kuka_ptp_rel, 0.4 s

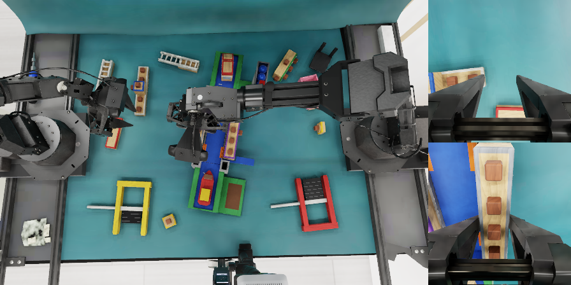R joints -4 36 -19 -3 73 -81, 43 44 74, 5 0 -100, 20 98 1, 31. L joints 33 -25 67 -41 31 75, 67 239 74, -7 -49 -87, -99 17 -1, 38. Camera -164 7 800, 21 0 -98, -2 -100 0

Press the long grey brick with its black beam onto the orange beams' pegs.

R: PTP_REL {A1 0.27, A2 0.46, A3 -0.80, A4 0.02, A5 0.59, A6 -0.01}
R: GRIP(15.6)
L: GRIP(36.9)
